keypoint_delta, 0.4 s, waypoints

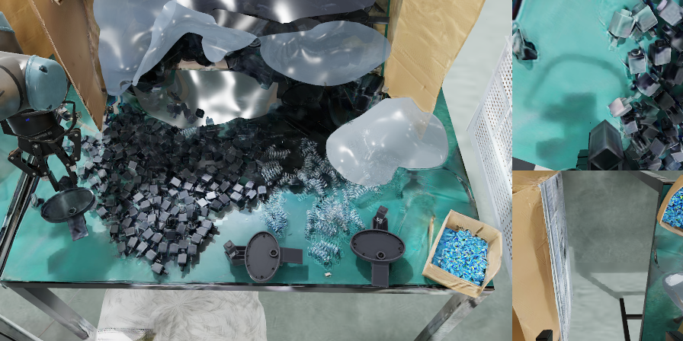R 553 430 351, 3 88 47, -100 0 6, 88. L -415 734 494, 19 88 -43, 91 0 42, 31. Camera 842, -4 82 57, 100 5 0

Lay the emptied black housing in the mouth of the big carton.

L588413489501503529569503540
